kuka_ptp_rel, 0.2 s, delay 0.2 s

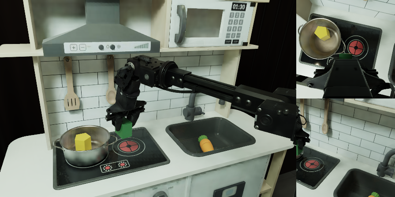R joints 24 4 -7 -4 74 15, 339 141 105, 32 6 -94, 17 -98 0, 26. Camera -102 290 358, 84 -40 -38, -42 -91 4

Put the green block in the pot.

PTP_REL {A1 2.61, A2 4.86, A3 -7.24, A4 -0.13, A5 2.30, A6 0.87}
GRIP(0.0)
